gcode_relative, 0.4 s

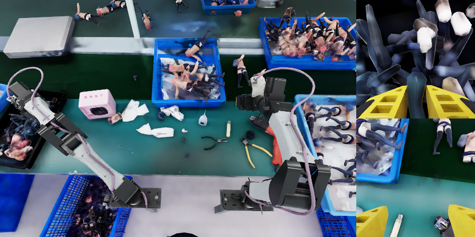R 386 -239 176, 68 13 -73, 18 -98 -1, 67. L 375 754 55, 24 58 -78, 93 -36 1, 19. Camera -96 46 890, 47 2 -88, 2 -100 -1

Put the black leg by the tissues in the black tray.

T1 G91 G1 X0.0 Y0.0 Z0.0 A0.0 B0.0 C0.0 S67.5
T2 G91 G1 X0.2 Y0.2 Z-0.3 A-0.1 B0.3 C0.1 S0.2
